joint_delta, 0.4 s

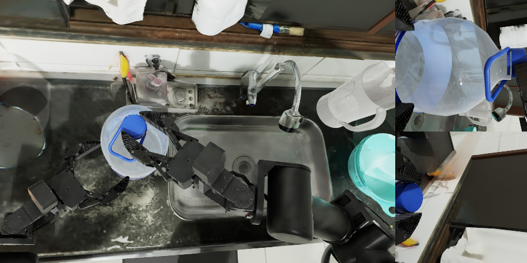R joints -40 -14 55 -119 -52 45 -30, 450 214 316, 63 74 -25, 76 -64 1, 46. L joints 21 44 7 -101 34 -6 -48, 414 260 154, 59 -78 -21, -79 -61 0, 101. Camera 297 203 865, 25 -20 -95, -5 -98 19

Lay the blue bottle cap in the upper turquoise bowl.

R472465499518499478613454 L500500500500500499500498
